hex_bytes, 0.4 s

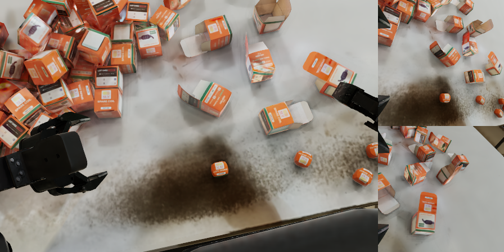R 284 649 234, -32 71 63, 82 54 -20, 90. L -156 639 147, 53 75 39, 30 27 -92, 85. Camera 828, 0 96 28, 100 0 0

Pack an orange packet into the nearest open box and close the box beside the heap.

7617C98A86F65E2A0E2D69388979925FB7C4B064A0
